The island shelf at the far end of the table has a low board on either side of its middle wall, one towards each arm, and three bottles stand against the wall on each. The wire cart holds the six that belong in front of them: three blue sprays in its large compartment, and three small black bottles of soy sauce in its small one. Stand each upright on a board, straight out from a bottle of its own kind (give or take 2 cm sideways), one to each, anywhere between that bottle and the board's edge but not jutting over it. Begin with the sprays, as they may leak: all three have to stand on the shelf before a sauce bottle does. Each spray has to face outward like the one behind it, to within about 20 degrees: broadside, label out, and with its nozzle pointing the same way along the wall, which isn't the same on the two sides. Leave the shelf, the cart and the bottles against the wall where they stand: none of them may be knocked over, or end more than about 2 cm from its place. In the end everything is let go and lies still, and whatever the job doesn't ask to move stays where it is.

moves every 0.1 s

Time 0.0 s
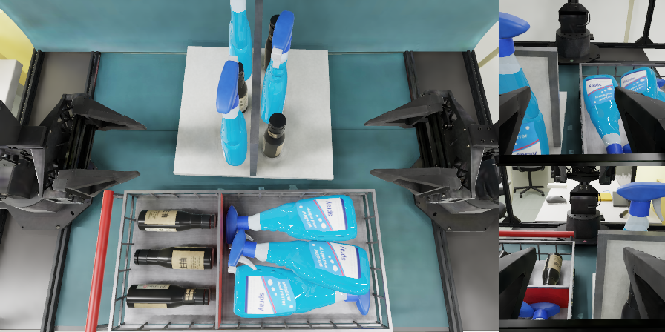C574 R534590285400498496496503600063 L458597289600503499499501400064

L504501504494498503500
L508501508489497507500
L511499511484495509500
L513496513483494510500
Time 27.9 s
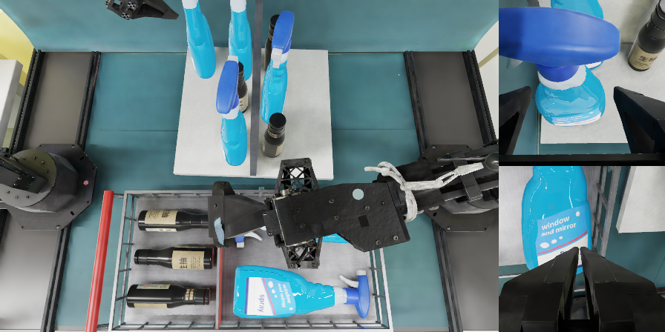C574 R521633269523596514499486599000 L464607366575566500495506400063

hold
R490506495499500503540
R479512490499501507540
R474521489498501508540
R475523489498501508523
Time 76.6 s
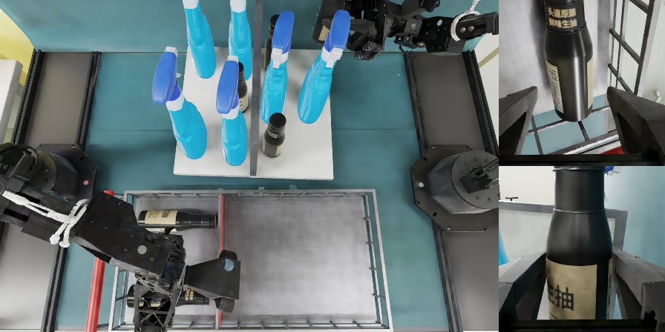C574 R529610362403476500501496600040 L458645235480593469492466406053

R501544500493499500490
R500547500494499500490
R500550500494498500490
R501539500494498500490
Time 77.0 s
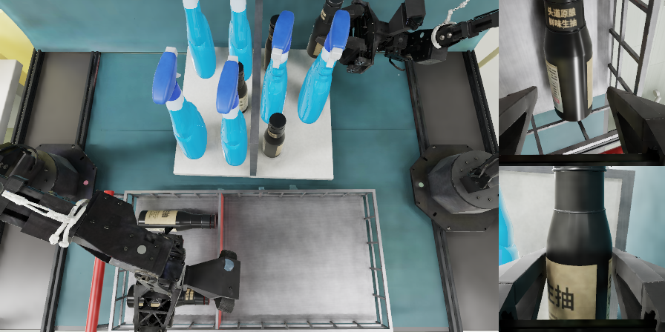C574 R529622362403475498498497600040 L458645235480593469492466406053

R501534500494499500490
R500532499495500500490
R500530499495500500490
R500527499494500499490
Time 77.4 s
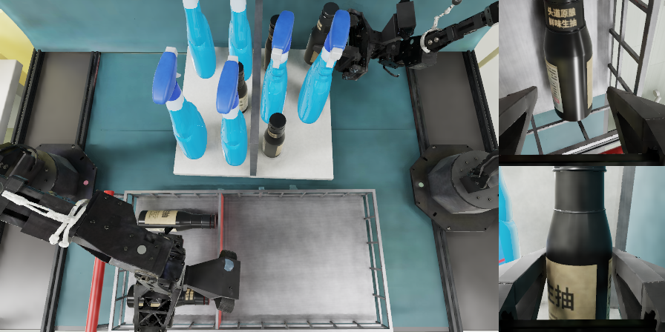C574 R529628362403474497498497600040 L458645235480593469492466406053

R500523498495500499490
R500521497495500499490
R500521496495500499490
R500521496495500499490
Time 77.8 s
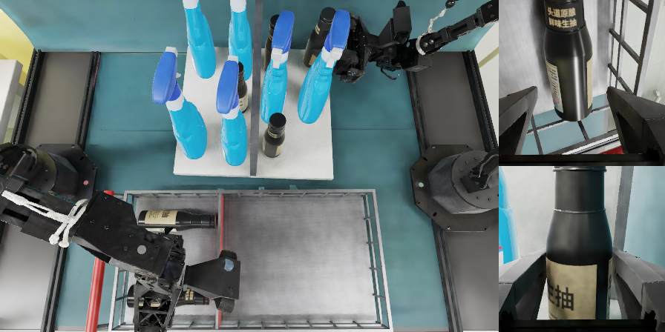C574 R529631363403474498499497600040 L458645235480593469492466406053

R500522497494500499490
R500521497494500500490
R500518496495500500490
R500515496495500499490
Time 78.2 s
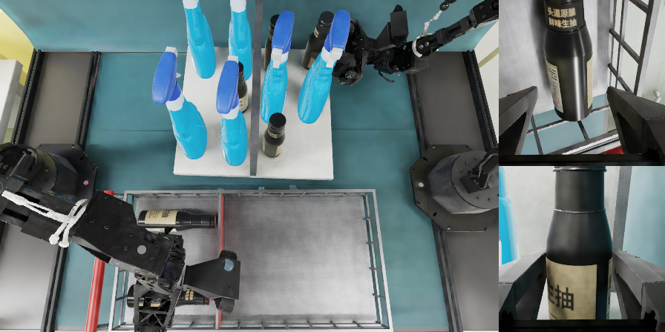C574 R529634363403474498499497600040 L458645235480593469492466406053

R500513496495500499490
R500513495494499499490
R500513495495499499490
R500513495495500499490
R500510496496500499490
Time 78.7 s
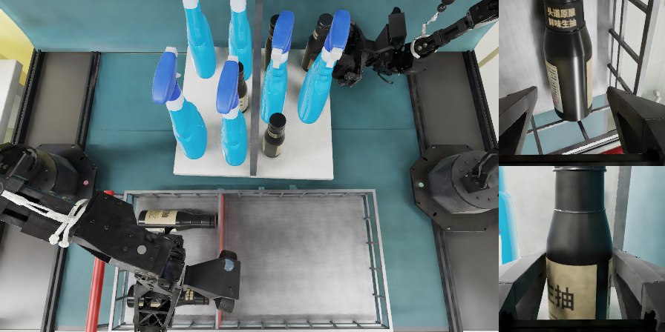C574 R529636363403474498499499600040 L458645235480593469492466406053

R500506496496500500490
R501504496
R501503497
R501502498
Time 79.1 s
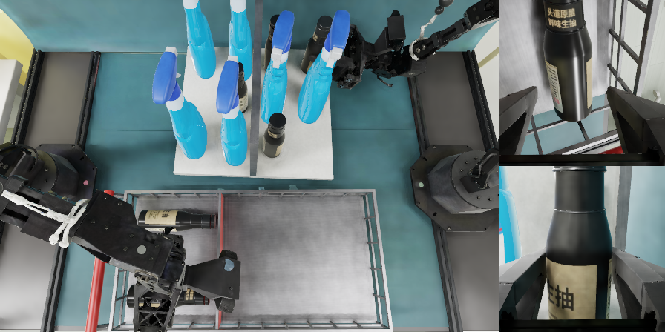C574 R529636362403474499499501600040 L458645235480593469492466406053

hold
R500502499
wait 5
R500501500500499499518 L496501501504498499500
R500501499500499499518 L493502502508497497500
R500501500500500499515 L490506500512496493500
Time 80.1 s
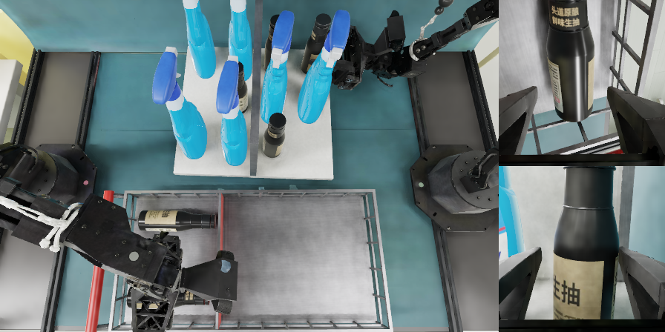C574 R529637362403475498498502600056 L458644235484595474494472404053

L489511499514495490500
R500499502 L492520496510496490500
L495525495505499492500
R500498502 L497526496502499494500
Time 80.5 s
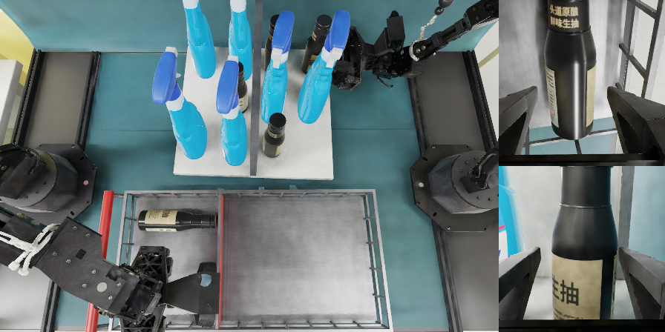C574 R529637362403475499498502600057 L456648233495598482496482402053

L498522498501499496500
R500498501 L497522499
L496522501
L496520502502500502500
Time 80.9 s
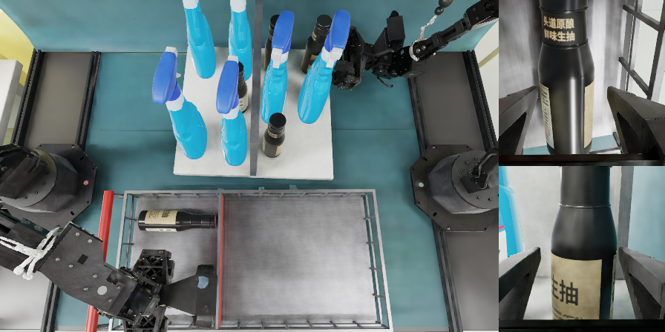C574 R529637362403475499498502600057 L456654231501598482496482402053

L496518502502500502500
L496517502502500502500
L495517501
L495518501502501502500
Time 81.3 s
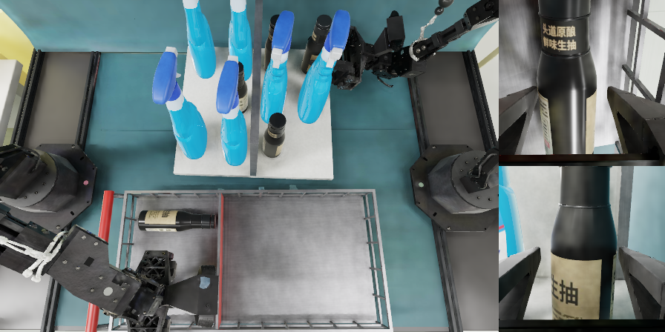C574 R529637362403475499498502600057 L457657231501598482496482402053

L495515502
L495512503502500502500
L495510503
L495509503
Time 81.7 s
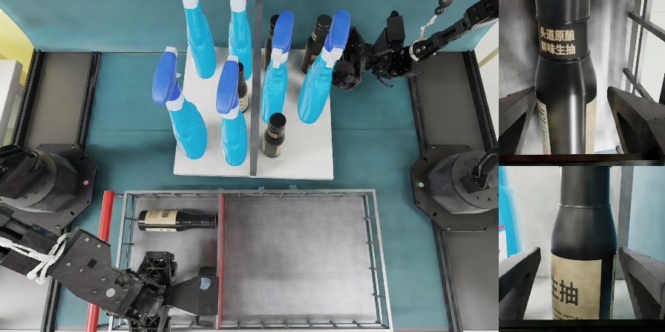C574 R529637362403475499498502600057 L457658230501598482496482402053

L495509503502500502500
L495508503
L496507502
L497504501
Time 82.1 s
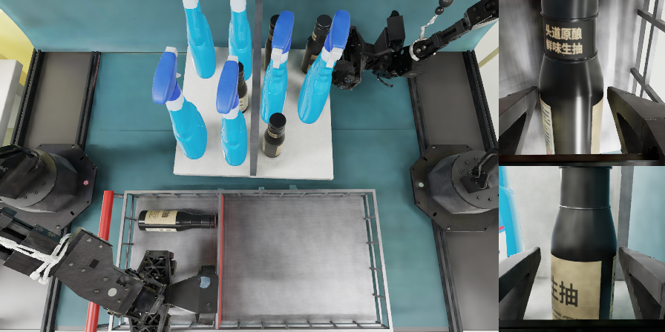C574 R529637362403475499498502600057 L456660231500599483496483401053

L499502500
hold
hold
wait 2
L500500500500500500460
